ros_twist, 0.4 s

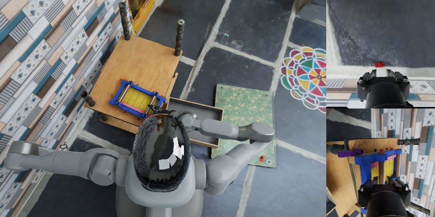R 392 102 425, 44 74 -51, 17 49 85, 28. L 59 714 96, 7 24 -97, -96 28 0, 30. Camera -41 0 1533, 36 2 -93, 9 -100 2

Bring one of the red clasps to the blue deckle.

right_twist: {linear: {x: -0.011, y: -0.020, z: 0.014}, angular: {x: 0.00, y: 0.00, z: 0.00}}
right_gripper: {position: 0.033}
left_twist: {linear: {x: 0.000, y: 0.000, z: 0.000}, angular: {x: 0.00, y: 0.00, z: 0.00}}
left_gripper: {position: 0.030}
